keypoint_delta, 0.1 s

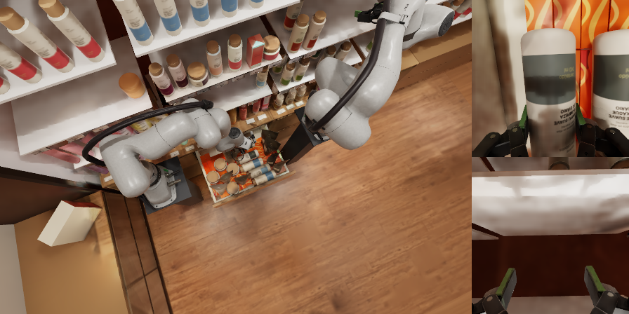R 549 727 838, -33 53 78, -92 1 -39, 91. L 29 1442 438, 13 99 5, 38 0 -93, 58. Camera 1120, 0 97 25, 100 1 0

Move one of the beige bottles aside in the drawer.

L500502501508499493499499511
